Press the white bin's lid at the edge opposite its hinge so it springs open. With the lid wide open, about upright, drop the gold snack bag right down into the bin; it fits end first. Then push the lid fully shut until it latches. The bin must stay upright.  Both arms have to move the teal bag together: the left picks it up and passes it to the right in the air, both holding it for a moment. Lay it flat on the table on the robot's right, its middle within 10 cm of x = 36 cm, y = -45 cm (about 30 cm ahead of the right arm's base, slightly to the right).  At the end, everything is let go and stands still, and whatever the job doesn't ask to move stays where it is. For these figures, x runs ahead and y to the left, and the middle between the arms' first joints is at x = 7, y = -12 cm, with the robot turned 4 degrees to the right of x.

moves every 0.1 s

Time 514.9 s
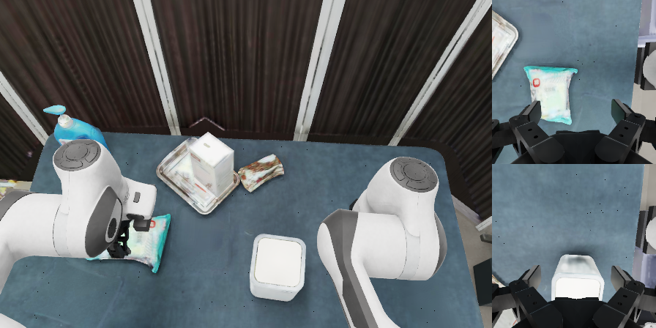C560 R565705317498600498494498400085e561621200 L439707323500600497495497400085e435620207

R492506498500500500460
R483511495500501500460
R471520492500501499460
R462527489501502499460
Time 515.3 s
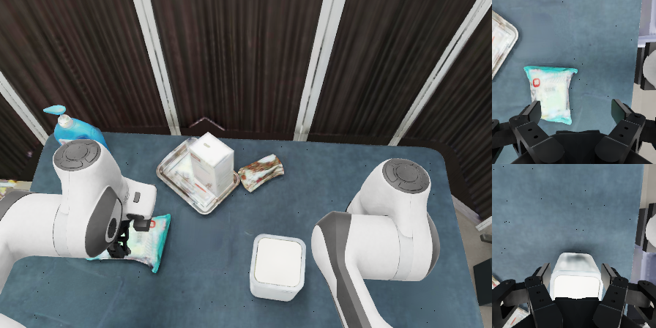C560 R561707316498600498494498400057e561621200 L439707323500600497495497400085e435620207

R459530488501503499460
R458531486502503499460
R459531485502504500460
R459531485502504500469
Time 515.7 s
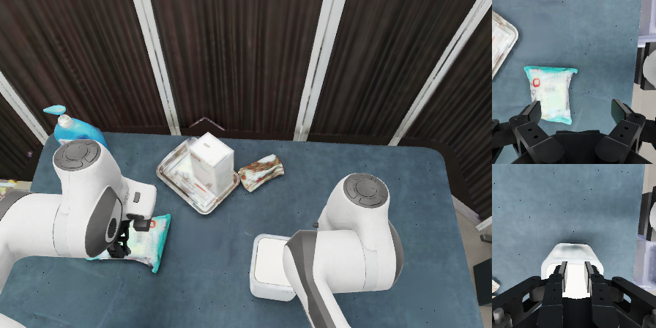C560 R551714314499600498493498400022e561621200 L439707323500600497495497400085e435620207

R469524488502503500478
R469524488502503499488
R467526488502504499500
R464528488501504500500
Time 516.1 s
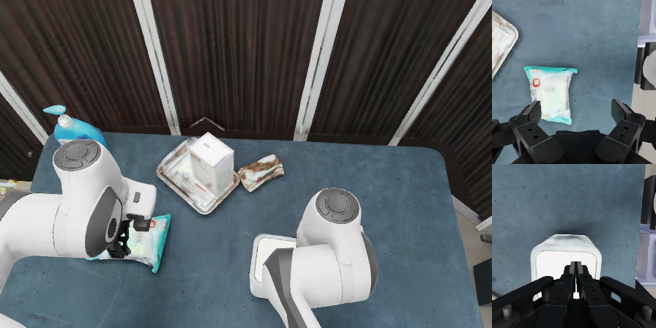C560 R540721311500600499491499400001e561621200 L439707323500600497495497400085e435620207

R472524489501503500500
R476524491
R480522493
R481521493
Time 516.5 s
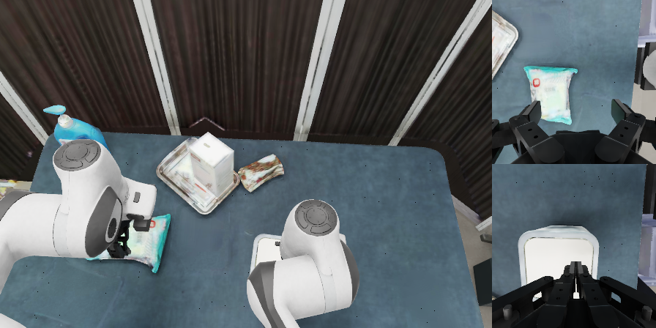C560 R533727309500600500490500401001e562620201 L439707323500600497495497400085e435620207

R482520493
R486517494
R488516495
R490515496
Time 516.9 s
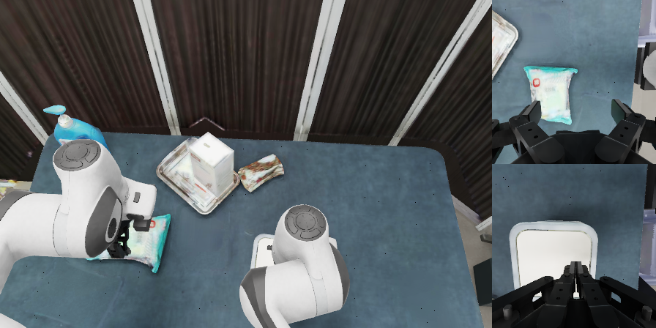C560 R529730308500600500490500401001e561619204 L439707323500600497495497400085e435620207

R491515495
R491515495
R491515495
R492514495
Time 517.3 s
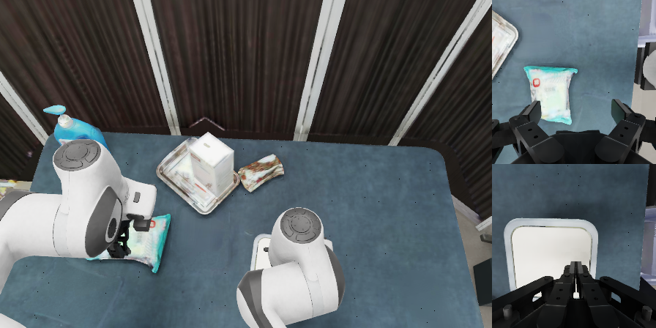C560 R528733308500600500490500401001e561618206 L439707323500600497495497400085e435620207

R494511496
R495509496
R496507496
R496506496
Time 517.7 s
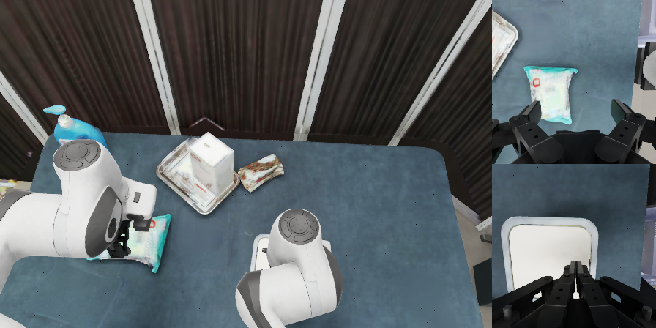C560 R527734308500600500490500401001e561618207 L439707323500600497495497400085e435620207

R496506496
R496506496
R497505496
R498504497
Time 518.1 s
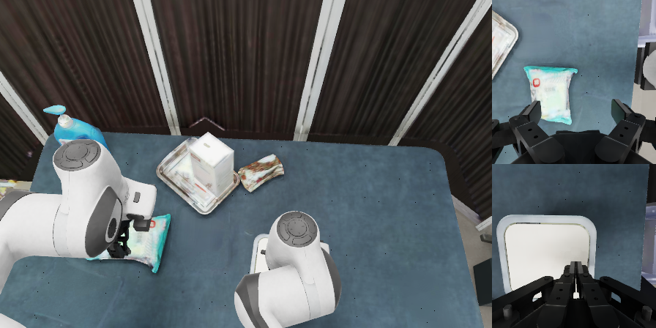C560 R527735307500600500489500401001e561618207 L439707323500600497495497400085e435620207

R500502499
hold
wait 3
R500504501
R499509502500501500499
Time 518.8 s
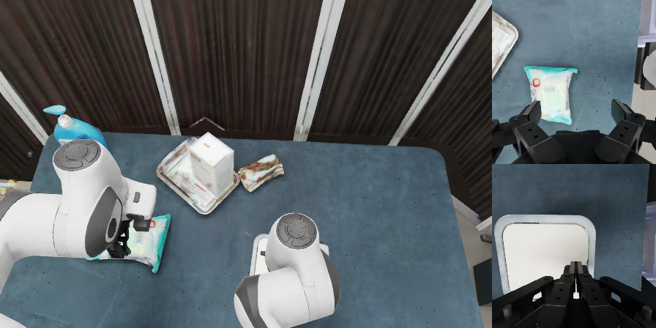C560 R526736307499600500488500401001e561617207 L439707323500600497495497400085e435620207

R499511502
R500512501
R500511500
R500510500
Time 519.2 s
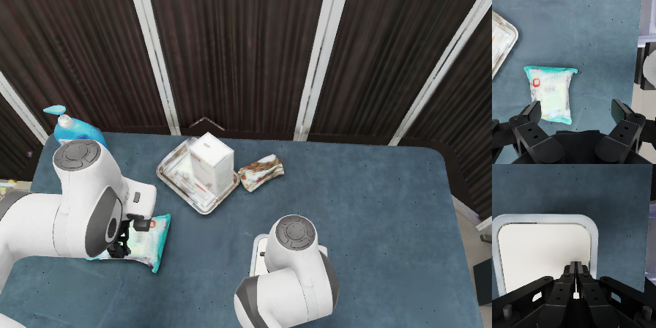C560 R526739307499600500487500401001e560617210 L439707323500600497495497400085e435620207

R500510500
R500510500
R500510500
R501510499
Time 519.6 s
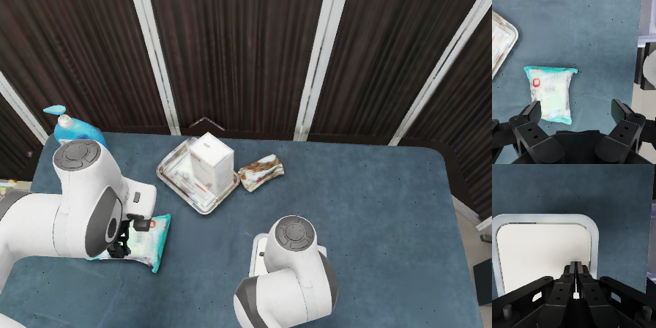C560 R526739308499600501487501401001e560616211 L439707323500600497495497400085e435620207

R501499497
R501489495
R500475484
R499462471
R498459467
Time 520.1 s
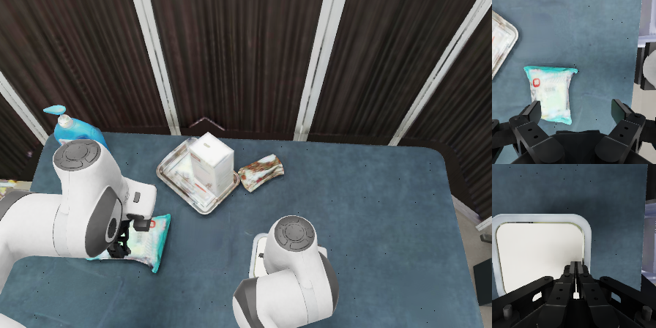C560 R525735305500600500487500401001e561618205 L439707323500600497495497400085e435620207

R498461467
R501472476
R504483483
R506492488
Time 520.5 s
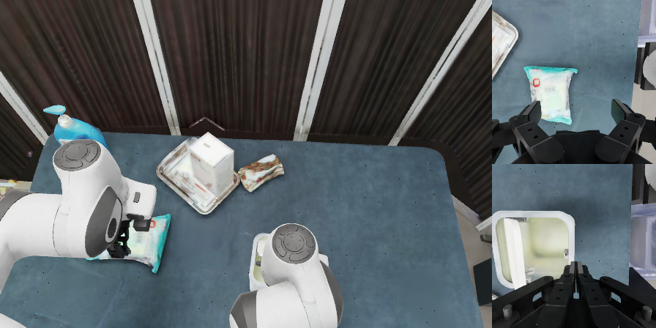C560 R524727300499600502488502401001e566624194 L439707323500600497495497400085e435620207

R505497491
R504498492
R503497492
R503497494
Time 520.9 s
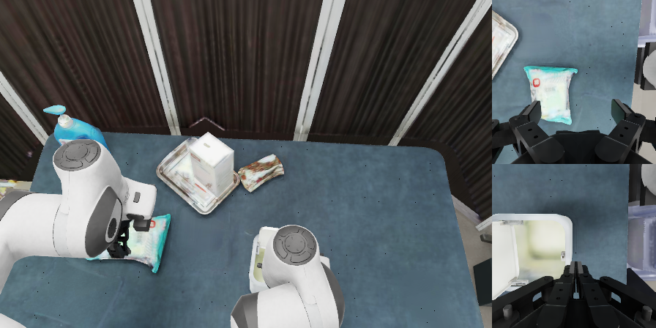C560 R525727298500600500487500401001e566625193 L439707323500600497495497400085e435620207

R502496496
R501497498
hold
hold
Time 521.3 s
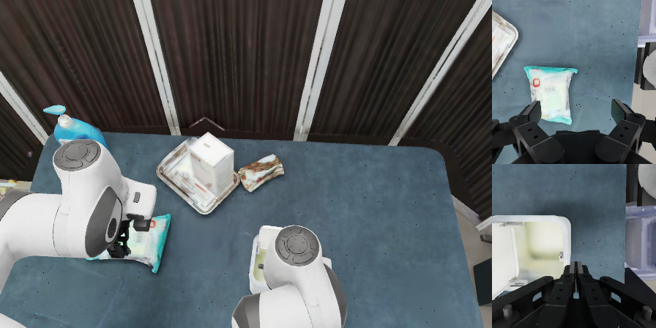C560 R525726298500600500487500401001e567626191 L439707323500600497495497400085e435620207

hold
hold
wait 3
R506495502499497501540
R513490504499493502540
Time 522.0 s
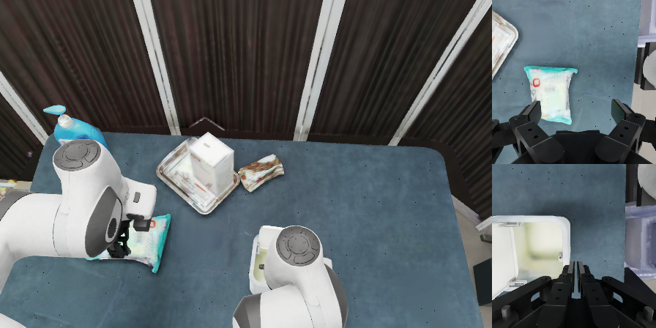C560 R525726297499600500488499401009e567626191 L439707323500600497495497400085e435620207

R526480506499487505540
R536470509499481506540
R545462510500477508540
R550457512501475509540
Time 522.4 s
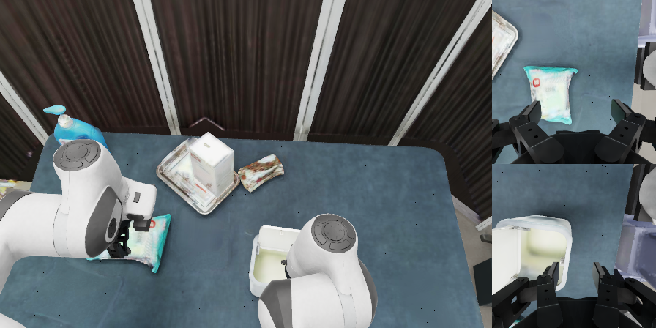C560 R534720299491600496505497400047e571628189 L439707323500600497495497400085e435620207

R551457515502474509540
R551459517502474509534
R546466522502474509524
R542473526502474508515
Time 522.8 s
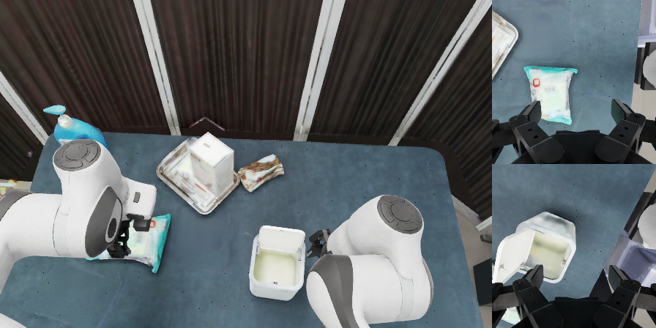C560 R546709302479598496530502405082e576629187 L439707323500600497495497400085e435620207

R535483534502474508506
R530492541502474508500
R521502548502475507500
R514510554502476506500
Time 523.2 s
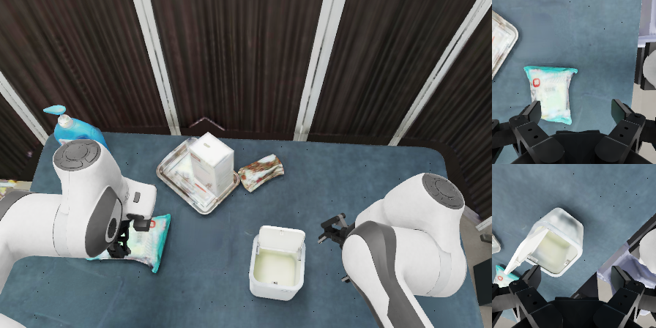C560 R554706310469595494551511415085e579625196 L439707323500600497495497400085e435620207

R509513553502481505500
R504517555503483504500
R500520556503484505500
R499522558504484506500
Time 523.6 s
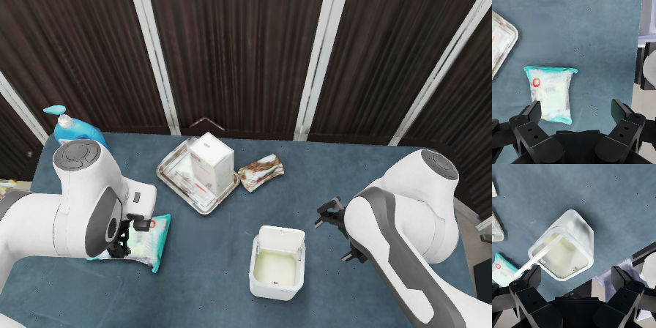C560 R554710322464593490564517425085e580618212 L439707323500600497495497400085e435620207

R501517548503488504500
R502519550504488504500
R501520552505487504500
R500522557506485505500
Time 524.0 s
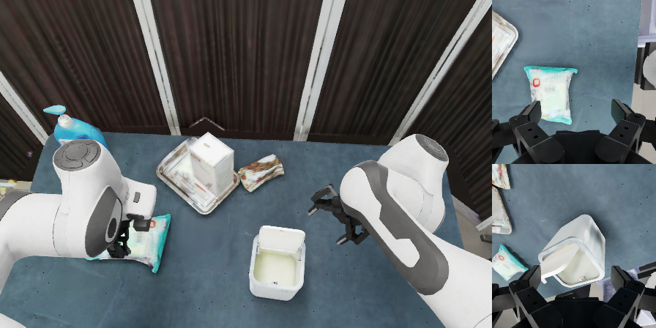C560 R552715332459590487571524434085e578614228 L439707323500600497495497400085e435620207

R502519548505489503500
R502521550506488503500
R502523552506487504500
R501525557507486505500
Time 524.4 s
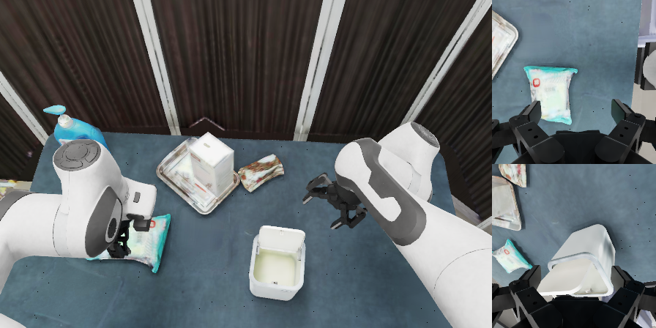C560 R550719343453587487576532444085e572613242 L439707323500600497495497400085e435620207

R504522548506489503500
R503524548505488502500
R502524548505487504500
R500525552506485505500
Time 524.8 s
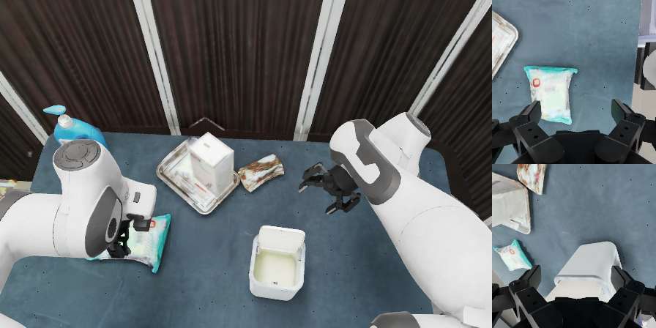C560 R549725354450585487579540454085e565615256 L439707323500600497495497400085e435620207

R503522544504488504500
R504525545504487504500
R504526547505486505500
R504528551506485507500
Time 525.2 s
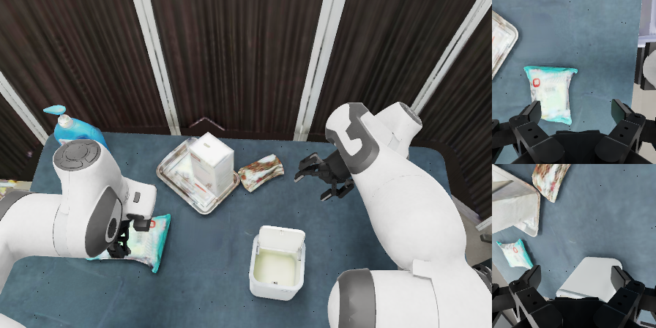C560 R547729365446583486581547465085e558620270 L439707323500600497495497400085e435620207

R504525542505488505500
R503528544505488505500
R501529546505487506500
R500529550506486508500
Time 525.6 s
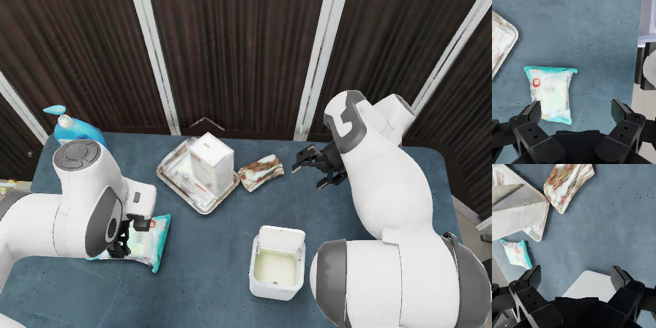C560 R546734375443581485581553477085e555627282 L439707323500600497495497400085e435620207

R502526542505488506500
R502529543505488507500
R501530545506487508500
R500531550507486510500
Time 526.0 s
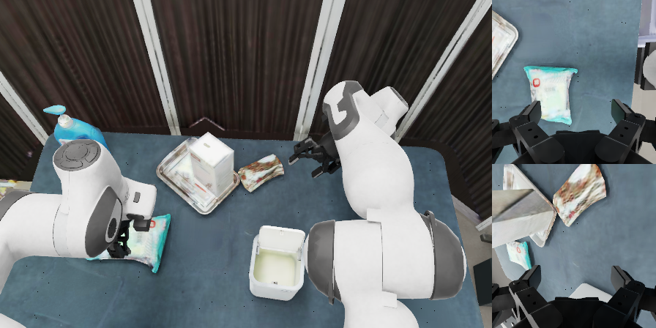C560 R545739385440578483580559489085e555636292 L439707323500600497495497400085e435620207

R502528542506489508500
R502530543507489508500
R500532544508487510500
R499530544508487510500
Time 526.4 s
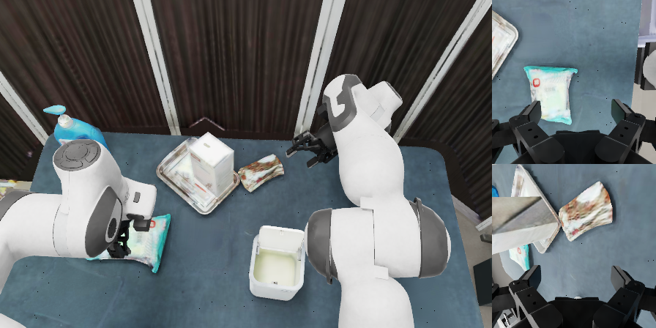C560 R544744394436575482576565499085e556645301 L439707323500600497495497400085e435620207

R499533546509486512500
R500535545510485512500
R502530536508488510500
R501531530506492507500
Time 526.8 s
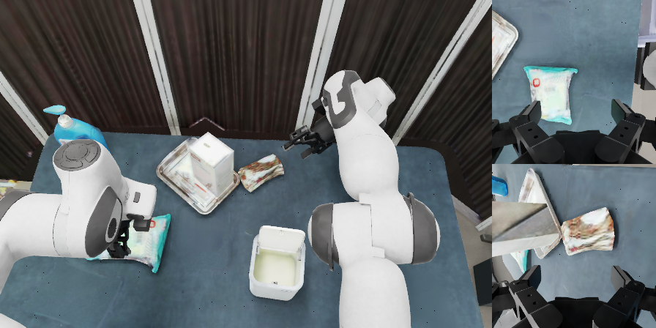C560 R541751405432570480569571515085e561660310 L439707323500600497495497400085e435620207

R500530525503495505500
R498528522502497504500
R498526519502498503500
R500523516501499503500
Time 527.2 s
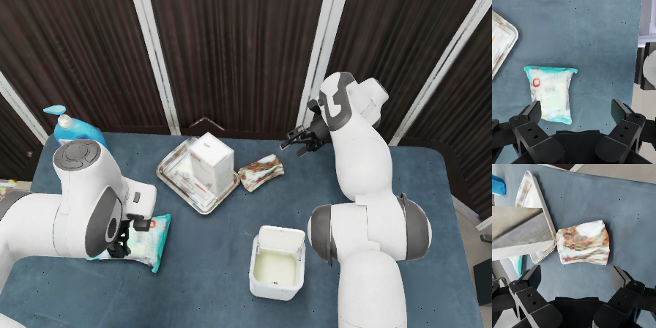C560 R539756410432570479567572519085e563669313 L439707323500600497495497400085e435620207

R502520512
R503518509
R503518506
R502517505
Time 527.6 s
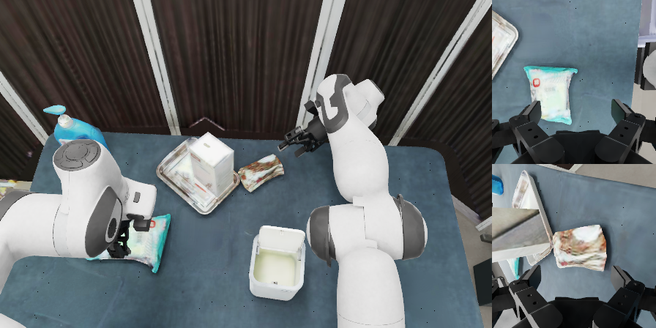C560 R538759411432570478567572520085e563672314 L439707323500600497495497400085e435620207

R501518505
R502517505
R503515506
R505513507
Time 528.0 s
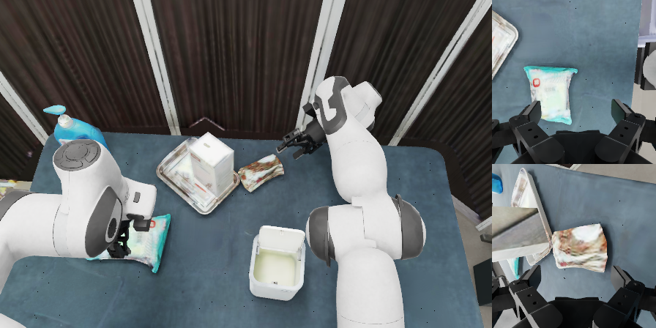C560 R537761410431569477566572519085e563673315 L439707323500600497495497400085e435620207

R505511507
R505511508
R506511507
R505510507
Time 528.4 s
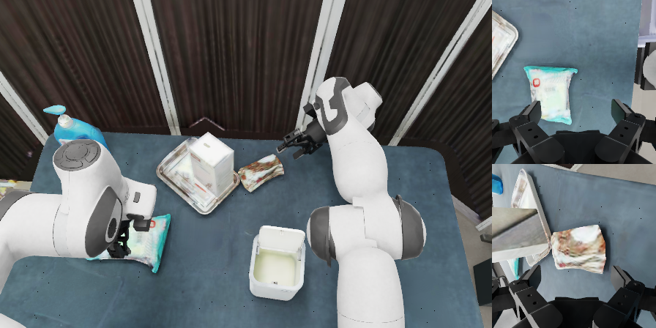C560 R538762411431568478566573519085e563675315 L439707323500600497495497400085e435620207

R504508506
R502505505
R500501503
R498499502
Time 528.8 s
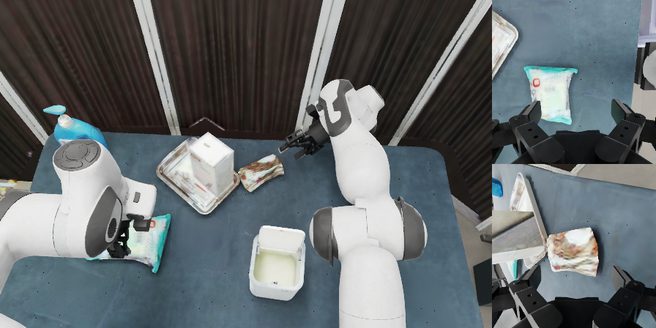C560 R539764412429568479565574518085e565677315 L439707323500600497495497400085e435620207

R498498500
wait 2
R500500498
R500500498
R500500498
R500500498
R500500498
R500500498
R501500498
R501500498
R501500498
R501500498
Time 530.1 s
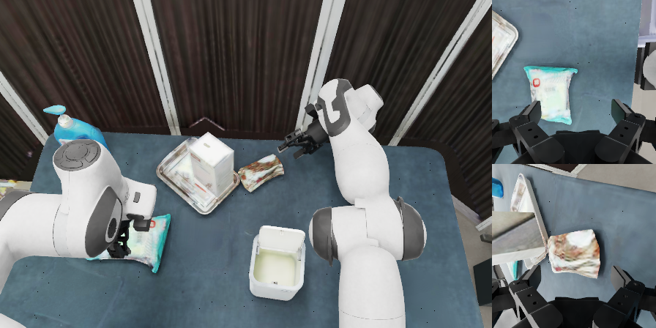C560 R538764412429568479565574519085e565677315 L439707323500600497495497400085e435620207

R501499498
R501499499
R501498499
R501498499
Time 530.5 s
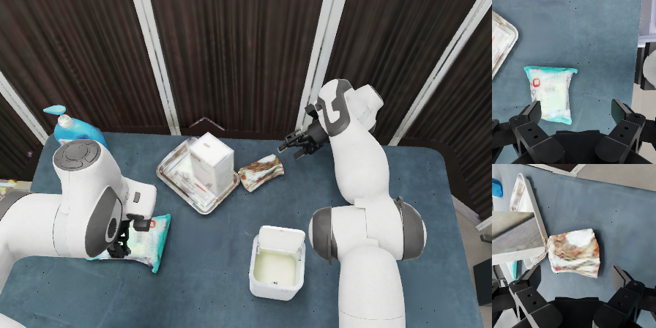C560 R538764412430568479565573519085e565677315 L439707323500600497495497400085e435620207

hold
hold
hold
hold
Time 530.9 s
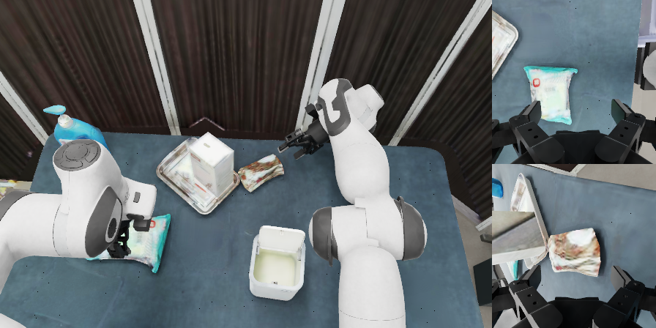C560 R539764412430568479566573519085e565677315 L439707323500600497495497400085e435620207

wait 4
R498512501
R496523502
R495528502
R495531502
R495526502
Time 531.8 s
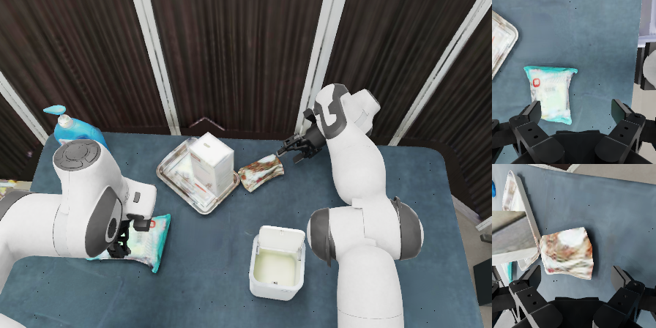C560 R538770411431569479567572517085e564678316 L439707323500600497495497400085e435620207

R496520503
R495514504502498502500
R493509505502498502500
R489507504503498502500
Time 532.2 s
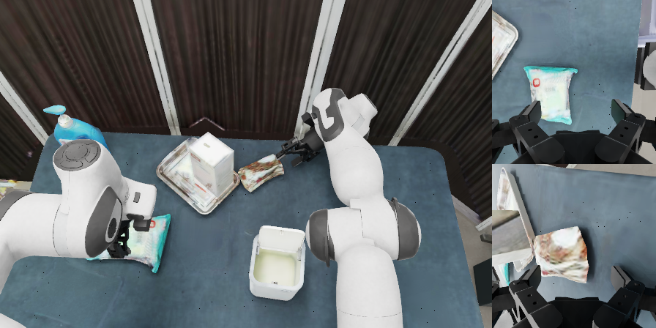C560 R537773410431569479567573516085e563680316 L439707323500600497495497400085e435620207

R486506503503498502500
R483506501502498502500
R482505499502498502500
R482504497
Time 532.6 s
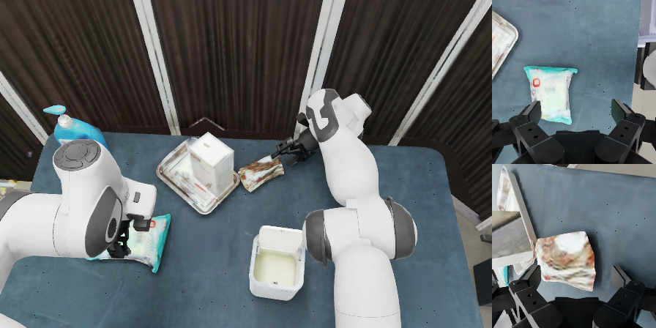C560 R533774410431569478567572518085e562680316 L439707323500600497495497400085e435620207

R483503497
R482502495
R481501494
R479502493
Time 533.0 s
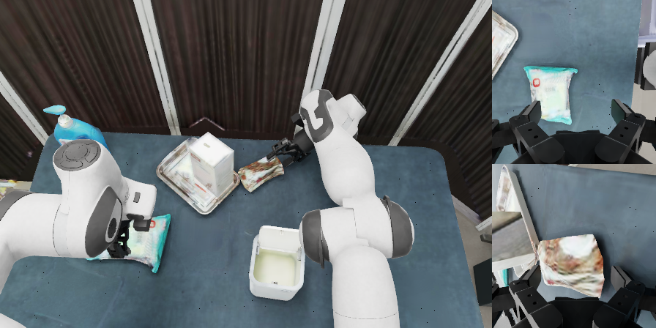C560 R529774410432570479567572518085e560678316 L439707323500600497495497400085e435620207

R478502493
R483502494
R487502495501500503500
R495500498499500509460
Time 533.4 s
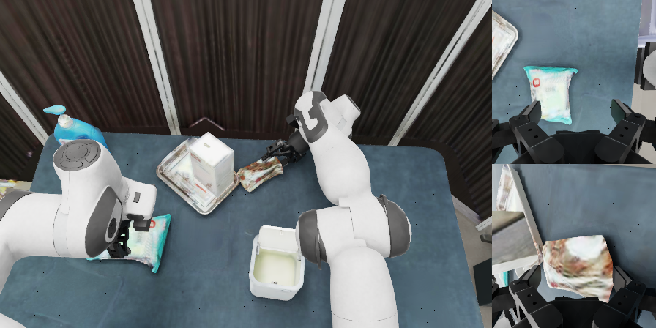C560 R526774409432570478568571519083e558677315 L439707323500600497495497400085e435620207

R501498500497500515460
R506498502495500521460
R510498505495500525460
R513500509496500523460
